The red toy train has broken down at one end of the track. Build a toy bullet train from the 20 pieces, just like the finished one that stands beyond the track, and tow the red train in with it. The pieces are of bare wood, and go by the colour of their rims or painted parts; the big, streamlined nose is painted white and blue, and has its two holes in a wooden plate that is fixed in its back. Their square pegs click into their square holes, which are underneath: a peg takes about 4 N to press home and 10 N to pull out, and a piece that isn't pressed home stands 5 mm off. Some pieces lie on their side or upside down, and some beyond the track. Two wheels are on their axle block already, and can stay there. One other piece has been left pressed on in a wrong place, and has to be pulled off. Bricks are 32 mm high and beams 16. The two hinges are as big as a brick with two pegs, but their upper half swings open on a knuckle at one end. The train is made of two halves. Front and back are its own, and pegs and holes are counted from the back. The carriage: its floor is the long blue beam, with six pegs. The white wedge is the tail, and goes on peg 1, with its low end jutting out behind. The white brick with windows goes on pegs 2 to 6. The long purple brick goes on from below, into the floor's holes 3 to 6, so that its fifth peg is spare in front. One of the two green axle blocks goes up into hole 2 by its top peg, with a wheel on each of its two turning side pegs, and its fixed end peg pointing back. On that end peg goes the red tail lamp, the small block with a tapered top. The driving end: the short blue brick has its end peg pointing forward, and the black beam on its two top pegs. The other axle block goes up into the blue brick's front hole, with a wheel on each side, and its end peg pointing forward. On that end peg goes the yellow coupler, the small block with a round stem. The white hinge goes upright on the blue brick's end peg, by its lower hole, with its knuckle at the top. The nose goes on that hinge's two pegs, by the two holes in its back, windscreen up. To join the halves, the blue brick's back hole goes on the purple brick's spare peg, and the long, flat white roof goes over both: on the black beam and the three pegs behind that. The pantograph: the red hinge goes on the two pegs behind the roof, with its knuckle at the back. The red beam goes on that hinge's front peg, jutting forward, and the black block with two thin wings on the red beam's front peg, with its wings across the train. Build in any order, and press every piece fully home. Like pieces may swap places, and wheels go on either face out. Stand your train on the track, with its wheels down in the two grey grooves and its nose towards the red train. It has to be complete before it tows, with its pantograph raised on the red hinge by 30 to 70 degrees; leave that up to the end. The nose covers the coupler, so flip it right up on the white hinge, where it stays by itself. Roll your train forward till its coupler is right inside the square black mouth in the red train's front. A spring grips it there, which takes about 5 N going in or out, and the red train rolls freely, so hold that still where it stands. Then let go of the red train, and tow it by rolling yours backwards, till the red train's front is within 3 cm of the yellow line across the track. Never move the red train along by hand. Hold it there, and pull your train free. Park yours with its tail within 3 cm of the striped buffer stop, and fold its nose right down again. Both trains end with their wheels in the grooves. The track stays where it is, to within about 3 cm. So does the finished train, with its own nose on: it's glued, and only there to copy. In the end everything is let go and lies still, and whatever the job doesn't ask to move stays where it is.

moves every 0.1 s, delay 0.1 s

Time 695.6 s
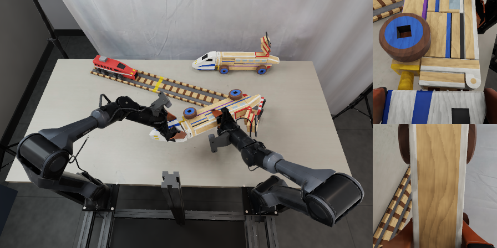C559 R521679366459537584480407531031 L488679354574567506537466414096

R483495493501494502490 L519479512507495489490
R482495493501493501490 L517479511505493493490
R482495493501493501490 L516479510502492497490
R481495493501493501490 L507483504501494498490
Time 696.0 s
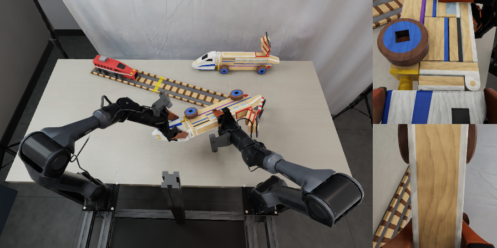C559 R522680366460537584481407532031 L489679354576564507536467413096

R481494493501493501490 L501487499501496497490
R481494494502493500490 L499489497502498496490
R484494495502493499490 L496491496502498496490
R487494497502494499490 L495492496501498497490
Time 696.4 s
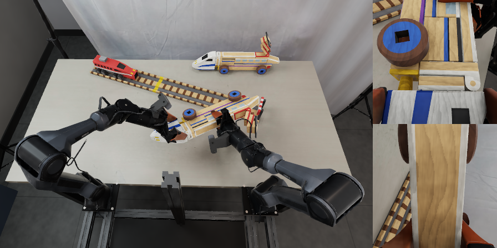C559 R520680365458537583482407532031 L488679352575565508537467413096

R489494498502496499490 L495493495501498497490
R491495499502497499490 L495494495
R494496499502498499490 L496496495
R496496500 L496496495500499499490
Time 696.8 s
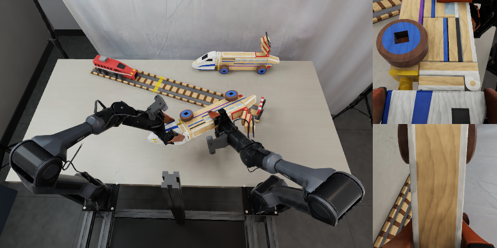C559 R517679364455536581480407531031 L486678350576564509538466414096

R498497501 L495497494
R500498502 L495498494
L496498495
R502501502 L498499496
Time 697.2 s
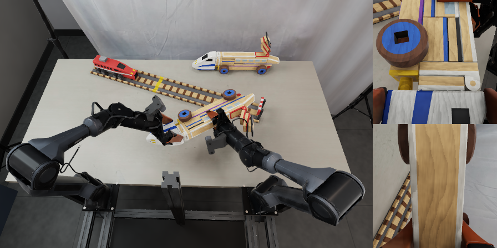C559 R516678364453535581479407529031 L484678350576564510539467414096

R503502501 L499500495
R503502501 L499500495
R503501501 L499500495
R502501501 L499499495
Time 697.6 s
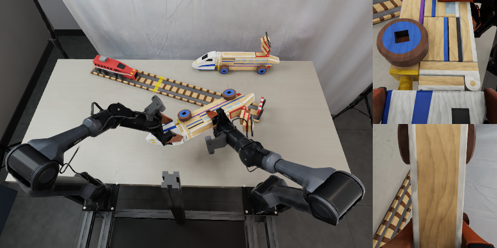C559 R516678364453535581479406529031 L484678350576564511540467414096

R502502501 L500499495
R502502501 L500500496
R503502501 L500500496
R502502501 L500500496
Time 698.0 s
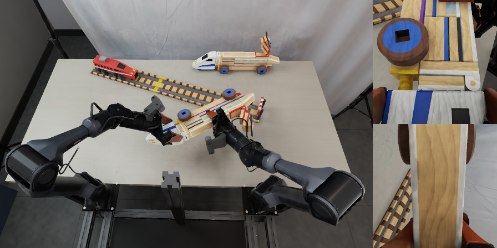C559 R515678364453535581479406528031 L484678350576563511540467415096

R502502500 L501500496
R502502500 L501500496
R502502500 L501500497
R501502500 L501500497
R501502500 L500500498
R501502500
R501502500 L500500500500501500514
L501499502
hold
R501503499 L503497502
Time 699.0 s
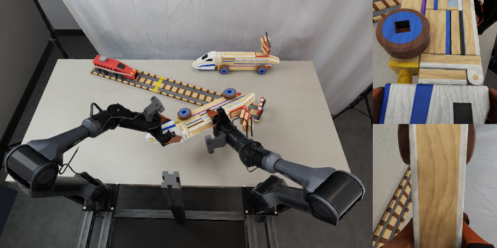C559 R516677365453533582482406528031 L483679350576565511540467415098

R500506498499498497490 L496488501
R500506498499498497490 L488481500
R499506497499498497490 L479469508504496499500
R500506497499499497490 L473458517508492500500
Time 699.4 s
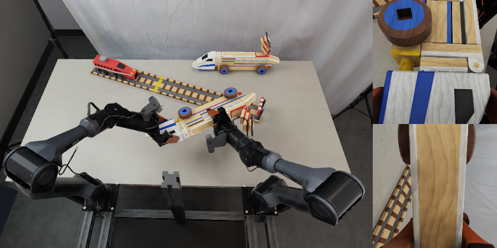C559 R516676365453533582482405527031 L480678349575566510540467415099

R500505498499499497490 L469452528511486502500
R500504498 L468451531512483504500
R500503498 L469457528510483504500
R500501499 L469463526509482504500
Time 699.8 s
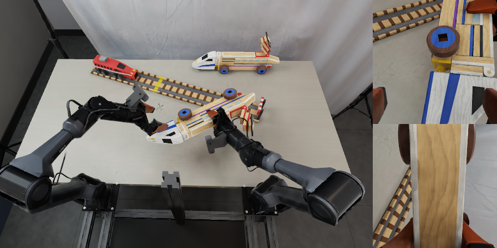C559 R516677365454534582480406528031 L469667358568567528554479419099

L477471519506486502500
L475476517505485502500
L470479518505483503500
L477481514504487501500
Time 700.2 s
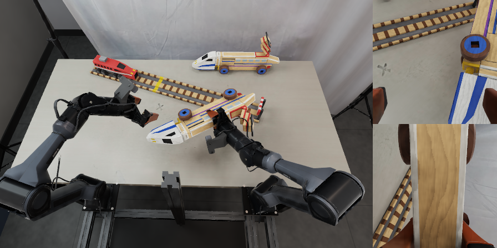C559 R516678364454535582479406528031 L459662364558570541568486428099

L474486513503485502500
L469491512502483502500
L477491509502486501500
L475497506501486502500
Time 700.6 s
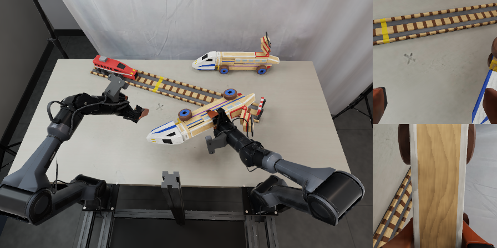C559 R516678364454535582479406528031 L449662367546574550580490441099

L472504504500485503500
L476503503500487502500
L475507501500487502500
L474510499499486502500
